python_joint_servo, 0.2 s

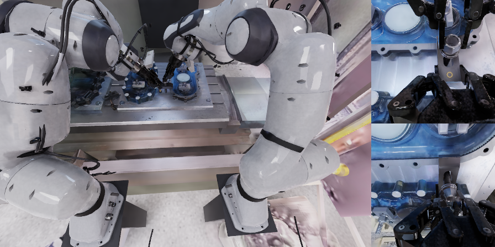R joints 10 36 14 -95 31 137 -93, 645 32 111, -1 50 -87, -100 0 1, 26. L joints -23 39 16 -99 -65 124 -58, 644 68 59, 0 -64 -77, -100 0 0, 41. Camera -112 -10 683, 58 -8 -81, -8 -100 5
right.servo_j([0.170, 0.629, 0.237, -1.661, 0.533, 2.393, -1.628])
right.gripper.move(0.026)
left.servo_j([-0.399, 0.682, 0.277, -1.736, -1.142, 2.167, -1.009])
left.gripper.move(0.041)

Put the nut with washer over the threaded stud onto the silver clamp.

right.servo_j([0.169, 0.631, 0.239, -1.664, 0.535, 2.399, -1.634])
right.gripper.move(0.000)
left.servo_j([-0.401, 0.683, 0.278, -1.739, -1.141, 2.169, -1.008])
left.gripper.move(0.001)
